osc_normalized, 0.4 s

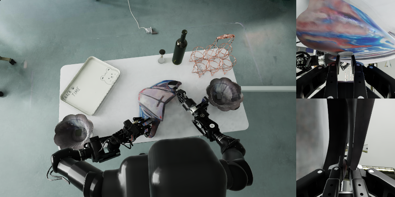R 479 -146 66, 86 47 -20, 19 6 98, 10. L 282 33 95, 49 -72 -50, 80 59 -7, 26. Camera 74 49 1166, 31 -1 -95, -8 -100 -1

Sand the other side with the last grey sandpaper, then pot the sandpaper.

[0.000, 0.000, 0.000, 0.000, 0.000, 0.000, 1.00, 0.000, -0.015, -0.001, -0.025, 0.005, 0.110, 1.00]
